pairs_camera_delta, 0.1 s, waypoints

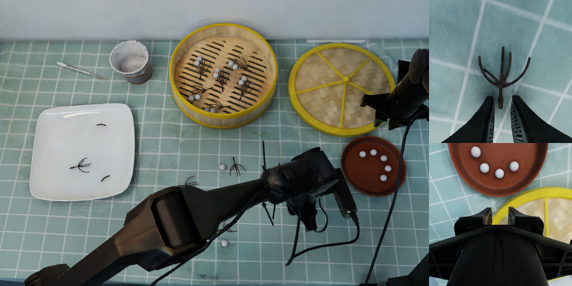R 374 -47 860, 3 37 93, -96 -24 12, 24. L 172 133 851, 2 38 92, 26 89 -38, 13. Camera 855, -3 -38 -92

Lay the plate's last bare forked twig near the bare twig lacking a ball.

R: position x=+0 y=+0 z=+0 rotation rx=+0.2 ry=-0.2 rz=+0.2 grip=+1 | L: position x=-6 y=-8 z=-18 rotation rx=+0.2 ry=+0.5 rz=+0.2 grip=+1
